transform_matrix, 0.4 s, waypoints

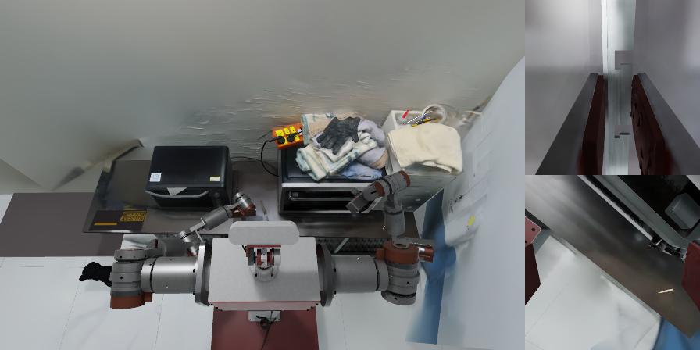R 383 -424 375, 25 2 -97, 63 -76 15, 67. L 439 119 15, 0 -1 -100, 9 -100 1, 11. Camera -156 -1 1618, 48 0 -88, 0 -100 -1
right matrix: 0.738 0.627 0.248 0.383 0.644 -0.765 0.018 -0.424 0.201 0.146 -0.969 0.375; gripper: 0.067
left matrix: 0.996 0.091 0.004 0.439 0.091 -0.996 -0.006 0.119 0.003 0.006 -1.000 0.015; gripper: 0.011

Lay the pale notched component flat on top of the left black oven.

right matrix: 0.840 0.459 0.289 0.373 0.457 -0.886 0.076 -0.307 0.290 0.068 -0.954 0.367; gripper: 0.052
left matrix: 0.996 0.091 0.003 0.436 0.091 -0.996 -0.004 0.120 0.003 0.004 -1.000 0.158; gripper: 0.000
